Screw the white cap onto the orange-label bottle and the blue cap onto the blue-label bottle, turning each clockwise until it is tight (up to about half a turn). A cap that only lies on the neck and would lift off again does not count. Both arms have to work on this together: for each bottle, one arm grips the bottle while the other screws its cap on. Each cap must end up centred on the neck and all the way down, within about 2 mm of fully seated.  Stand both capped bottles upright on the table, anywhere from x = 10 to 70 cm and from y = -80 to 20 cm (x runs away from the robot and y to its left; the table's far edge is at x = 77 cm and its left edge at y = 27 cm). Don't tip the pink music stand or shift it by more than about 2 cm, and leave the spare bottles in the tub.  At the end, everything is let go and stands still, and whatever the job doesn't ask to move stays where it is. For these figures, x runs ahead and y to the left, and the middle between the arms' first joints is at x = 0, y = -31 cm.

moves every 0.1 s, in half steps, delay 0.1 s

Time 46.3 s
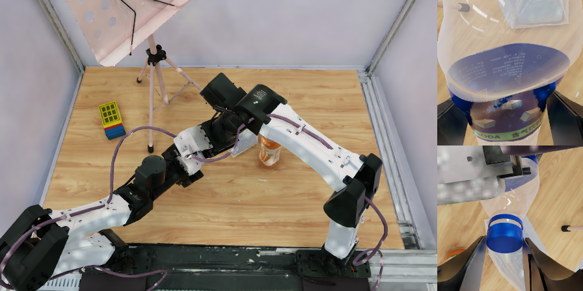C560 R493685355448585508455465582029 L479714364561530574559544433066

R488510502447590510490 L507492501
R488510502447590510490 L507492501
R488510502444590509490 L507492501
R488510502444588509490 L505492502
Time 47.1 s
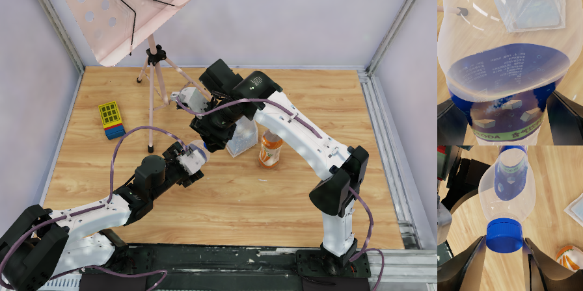C560 R493685355449586508534512593029 L479714364562529573559544432066

R488506506447588510490 L499496503
R489508508446590508490 L499496503
R489510508446590508490
R489514508439596509490 L495506503
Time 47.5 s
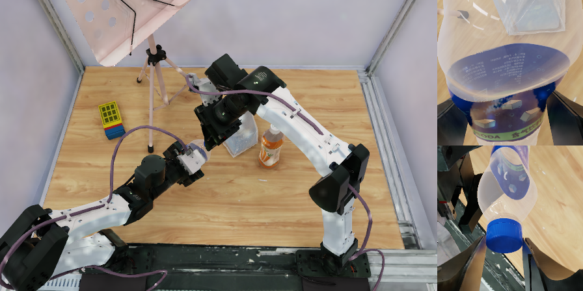C560 R493684355448585508566534567029 L480713364563528573559544432066

R489516508435604509490 L492512502
R489516508431612511490 L489514501
R488510506431616511490 L488510502
R487504505431618511490 L489506501
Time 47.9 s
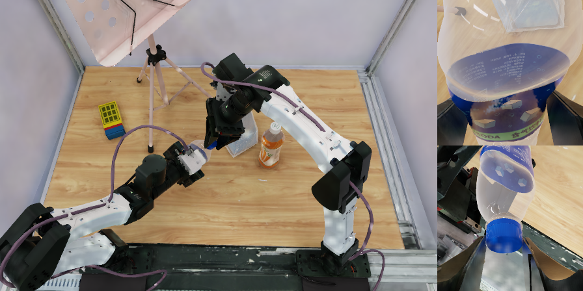C560 R493685356449586506585550516029 L480714364562530572558543431066

R489504506430618512490 L489508501
R488506506429620510490 L489508501
R488508511427626511490 L488508502
R490500515444598509490 L484506504504492503490
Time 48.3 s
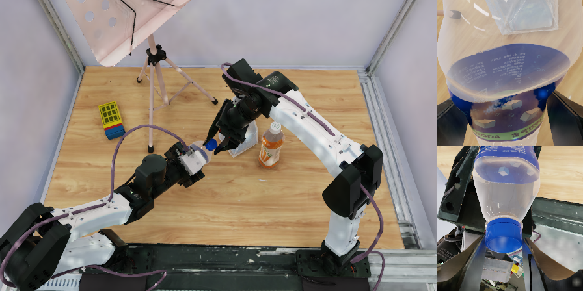C560 R494685354448586505577549459029 L481714363565530570557542429066

R495496516463570506490 L482506505504492503490
R499494519479542504490 L482506505504492503490
R500498518489528501490 L483512502502494504490
R504500516495522498490 L487514500500496504490
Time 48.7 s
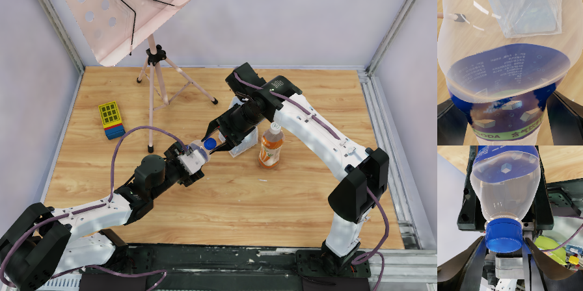C560 R492684354447585504560541432029 L481713364564527571558543431066

R504502516496518497490 L488516499498496505490
R507504517498516496490 L490516498497496506490
R507504517498516496490 L490518498495496507490
R507504517498516496490 L490516498495498507490
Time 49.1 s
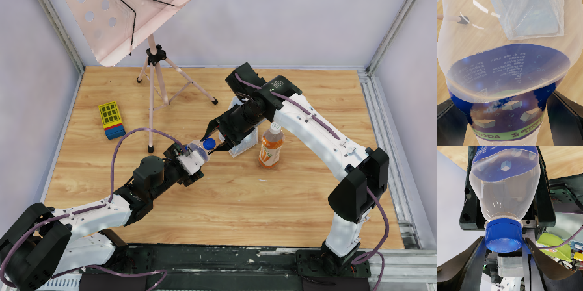C560 R492684354446584503559540430029 L480713364564526572559544432066

R507504517501516497490 L490518498495498507490
R507504517501512497490 L492516497495498507490
R507504514503510496490 L494518497494498505490
R506502512504506498490 L495516496496500505490
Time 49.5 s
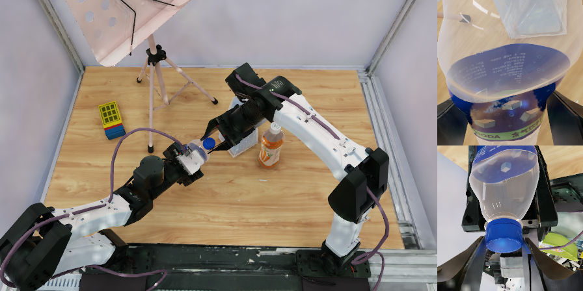C560 R492684355446584504556539427029 L480713364563526573559544433066

R508502511505504497490 L495514496496500505490
R507500510505502497490 L497514495496500505490
R506498508 L497512495
R506498508 L498510496
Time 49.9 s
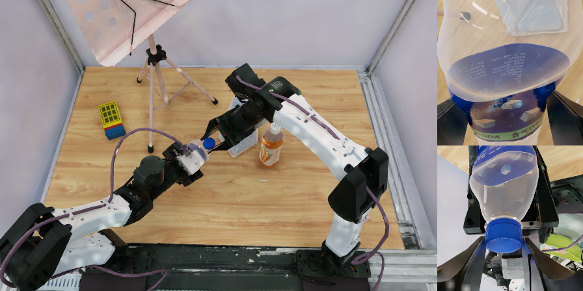C560 R492685355447585504555538425029 L479713364563527573559544433066

R506498508 L498510496
R505496506 L498510496
R505496506 L500510496
R503496505 L500508496
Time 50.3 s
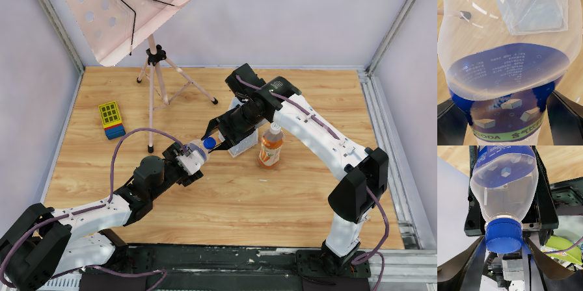C560 R492685356448585505555538425029 L479713364563527573559545433066

R502494504 L500508496
R501494502 L500508496
R500494500 L501508497
R500494500 L501508497
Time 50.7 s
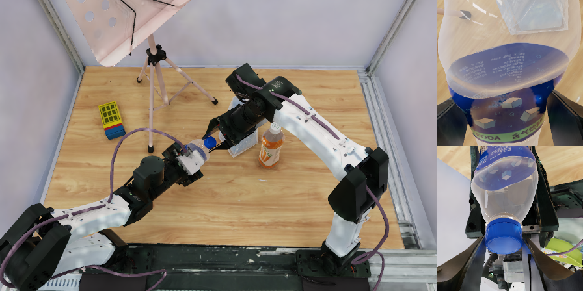C560 R493685356449586506555538425029 L479713364563527573559545433066

R499494498 L501508497
R499494498 L501508497
R498494496 L499508498
R498494496 L499506498
R498494496 L499506498
R498494496 L501506497
R499496498501500502524 L501506497
R500500500500500500524 L499506498
R511482499500500500523 L499506498
R509466479495494503500 L504490503
R502460465491490505500 L514464531506496490490
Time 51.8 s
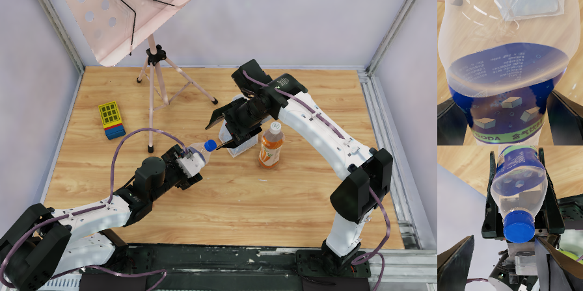C560 R497684361451586514551541424051 L478718363561533572557544431066

R502462456488488504500 L515452555508490489490
R509470452489486501500 L520440582510486477490
R513478452493486499500 L522424603514480461490
R509488452493486499500 L518426586515484460490
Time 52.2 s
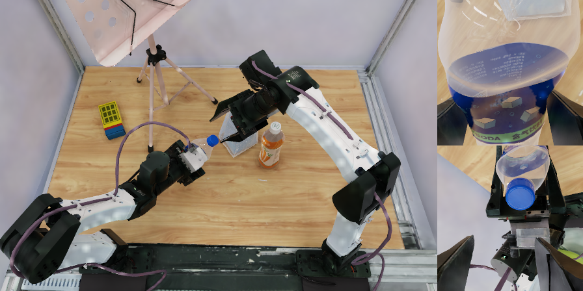C560 R500677362451585517550544425051 L479718368558535573560543432066

R508492455497486499500 L520422582520486451490
R507496458501484497500 L521412584525490444490
R509506461503484496500 L520410598528490438490
R512516462503484494500 L518408603528492433490
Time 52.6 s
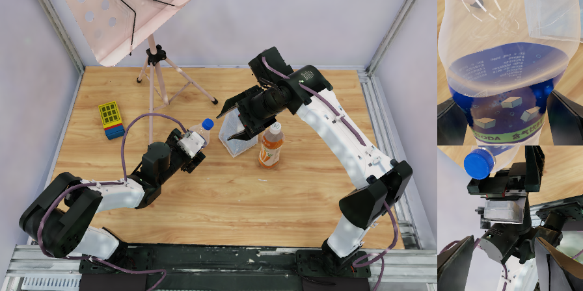C560 R504672361452584523550548428051 L478719379554527579572534439066

R510524463503484494500 L519406605532496431490
R505522466506482495500 L522404606534498430490
R494522471503482496500 L521408584531502443490
R491522473501482497500 L521420579529502451490
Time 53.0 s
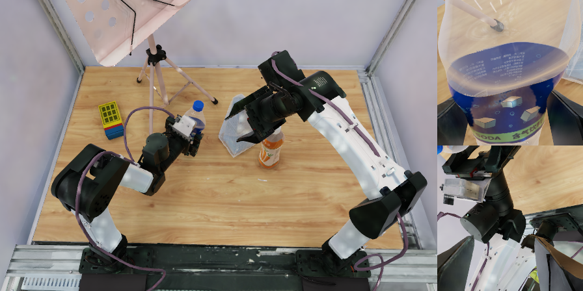C560 R510671359455584530552552433051 L478719393552512585583518447066

R490524476500482496500 L521430579525502457490
R492528472499482494500 L520446589521500462490
R492526472499480494500 L517472579516500469490
R491524471497480495500 L515480562513502477490
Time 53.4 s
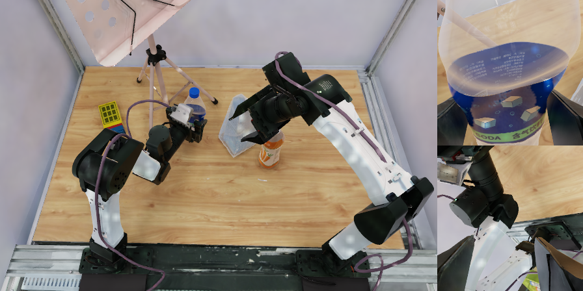C560 R512671359457583534555555437051 L480718405550501586586507450066

R490524472497480495500 L514482549513502482490
R486526473495482496500 L514478540512502485490
R483528473494482497500 L512472536513502486490
R480528474492484497500 L508472528512502489490
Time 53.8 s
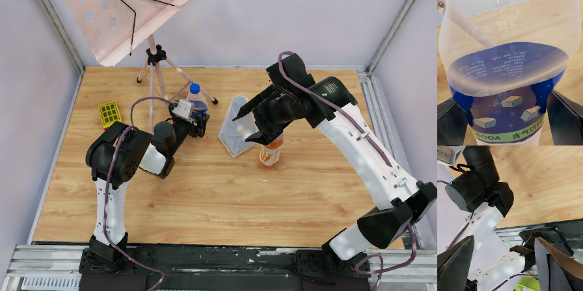C560 R514670358458583538558556441051 L481722412549499587587502451066

R477528474488484499500 L504480521511502492490
R475528475488484499500 L501484515511502492490
R474530473487484500500 L500488513510502493490
R474528473487484500500 L500492513508502494490
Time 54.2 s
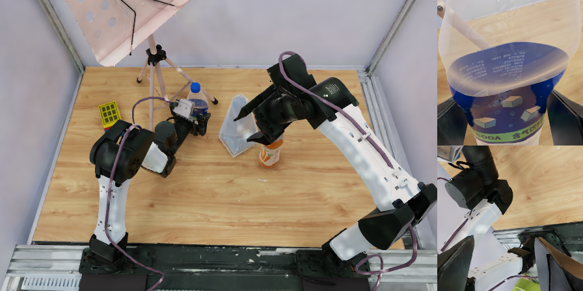C560 R515670358459583538559556442051 L482722413549496587587501451066

R475526475488486502500 L501496511506502495490
R478518480490488503500 L501500511506502495490
R481516485492492502500 L500502509504502495490
R486508494494494501500 L500502509
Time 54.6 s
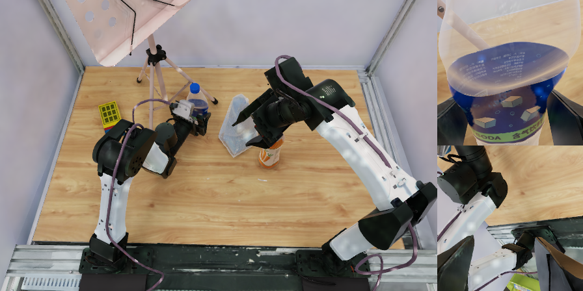C560 R514673356458584534561554442051 L482722414549493587587501451066

R493506499 L500502509
R496504502 L500502509
R501496502 L500502509
R503492501 L500502509
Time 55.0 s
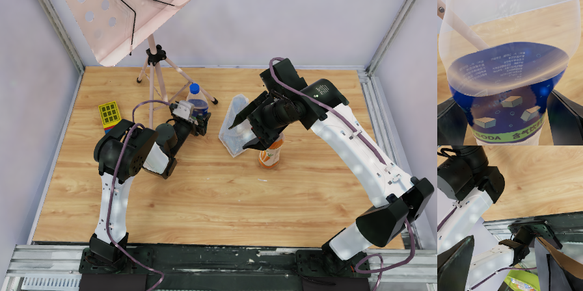C560 R512675356457585530563552442051 L482722414549492587587501451066

R503492501 L499502507
R503492501 L500502504
R503492501
R503492501
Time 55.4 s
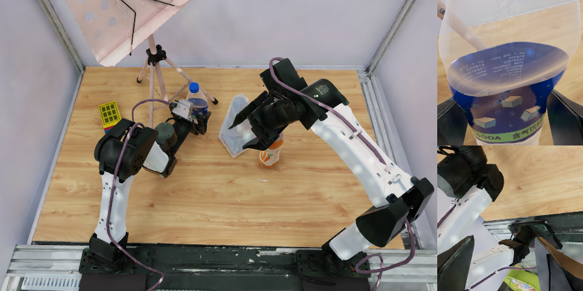C560 R512675356457585530563552442051 L482722415550492586587500450066

R503492501
R503494501
R502496499
hold
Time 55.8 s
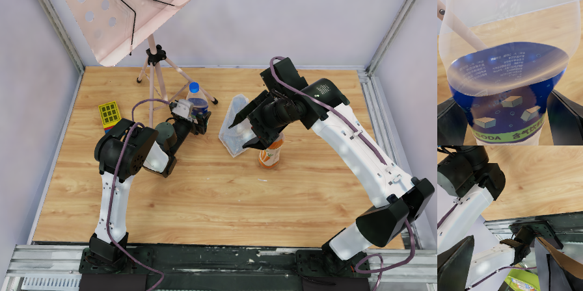C560 R512674356457585531562553442051 L482722415550492586587500450066

hold
L500502500500500500521
L500502500500500500521
L500502500498500501520
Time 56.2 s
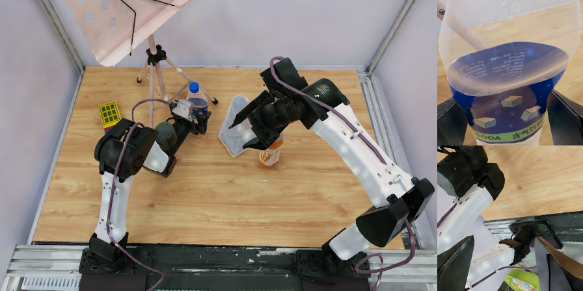C560 R512674355457585531562553442052 L482723415550492586587500450075

L500490500
L500478500505500497500
L500474500508500498500
L500474500508500498500
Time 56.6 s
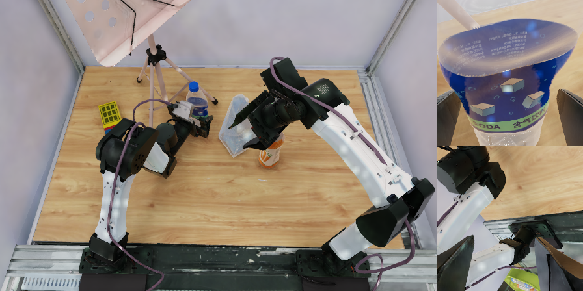C560 R512674355457585531562553442052 L482726415550496587587500450086

L481450465508500498500
L461428430508500498500
L443406399508500498500
L440388394512500496500
L461420430510502497500
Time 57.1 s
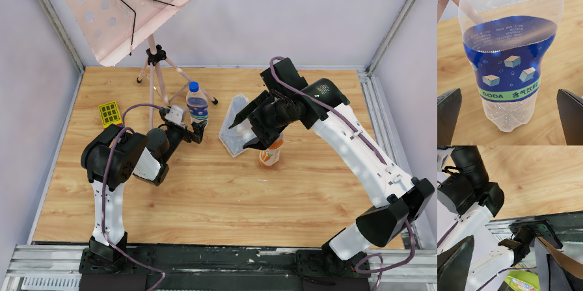C560 R512674355457585531562553442052 L476718404549496587587500451086

L482464462
L499508489
L503528492493502504500
L501528493492502502500
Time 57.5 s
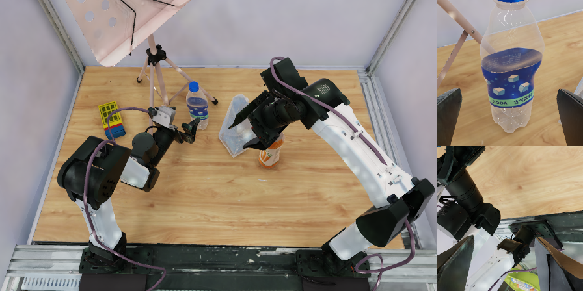C560 R512674355457585531562553442052 L472707398549488586587501450086

L501528493492500502500
L501526493493500504500
L500522496495500503500
L502512499
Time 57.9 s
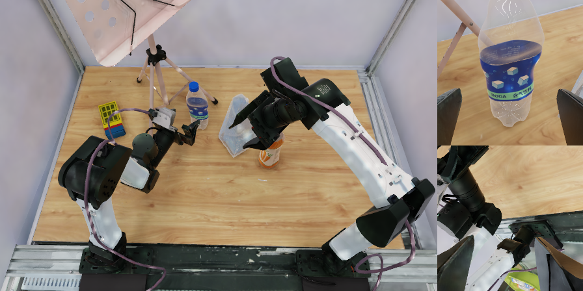C560 R512674355457585531562553442052 L472709398550491586587501450086

L502506499
hold
hold
hold
